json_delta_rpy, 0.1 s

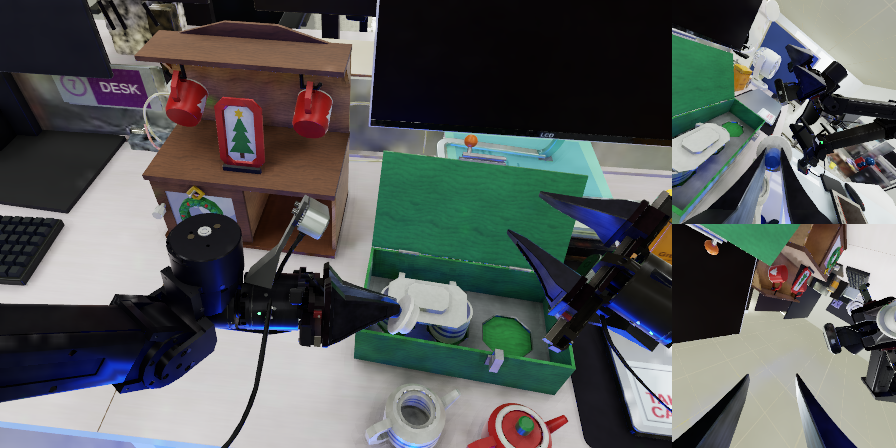R 301 -155 300, 61 79 10, -69 59 -41, 46. L 251 -23 207, 12 -99 -7, -81 -14 57, 16. Camera -17 -6 607, 68 8 -72, 12 -99 0

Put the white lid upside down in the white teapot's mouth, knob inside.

{"right": {"position": {"x": -7.5, "y": 9.2, "z": -9.4}, "rotation": {"roll": -0.7, "pitch": 0.4, "yaw": 2.7}, "grip": 0.54}, "left": {"position": {"x": 1.6, "y": 1.9, "z": 3.4}, "rotation": {"roll": -2.6, "pitch": 0.4, "yaw": 0.0}, "grip": 0.02}}
